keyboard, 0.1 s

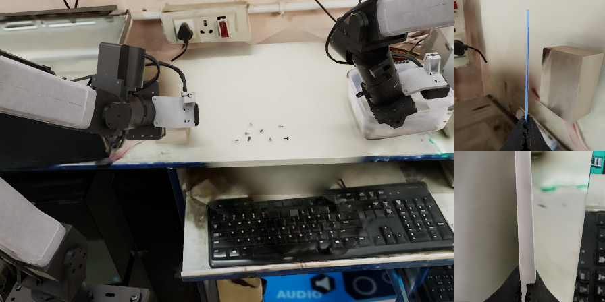R 285 510 615, 43 89 14, 7 12 -99, 3. L -171 459 637, 13 58 80, -3 81 -59, 1. Camera 556, -6 67 74, 100 8 0

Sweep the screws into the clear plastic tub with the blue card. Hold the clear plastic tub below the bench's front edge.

R> a4 r8 s7 q2 x3 L> d8 r1 w2 k2 x1
